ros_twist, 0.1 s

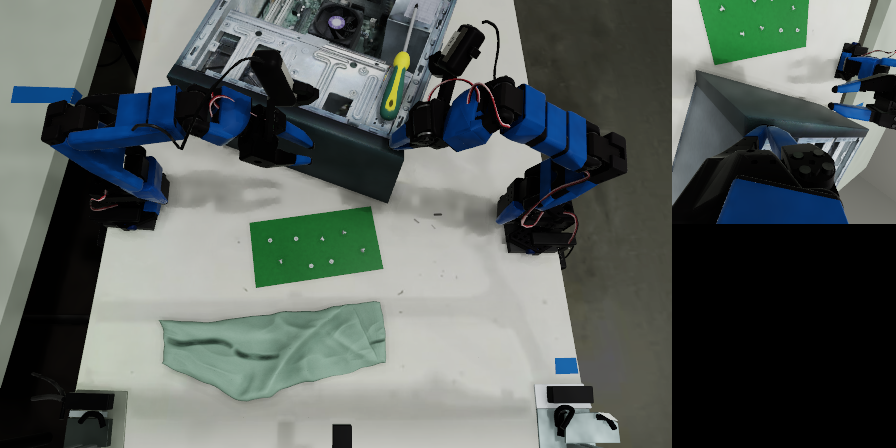R 35 -66 183, 8 64 -76, -15 76 63, 0. L 28 43 168, 8 -76 -65, -99 1 -14, 16. Camera -266 5 678, 34 -2 -94, 5 -100 4

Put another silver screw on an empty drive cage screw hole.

right_twist: {linear: {x: 0.002, y: 0.005, z: 0.005}, angular: {x: 0.00, y: 0.00, z: 0.00}}
right_gripper: {position: 0.000}
left_twist: {linear: {x: -0.109, y: 0.045, z: -0.103}, angular: {x: 0.10, y: -0.10, z: -0.51}}
left_gripper: {position: 0.017}
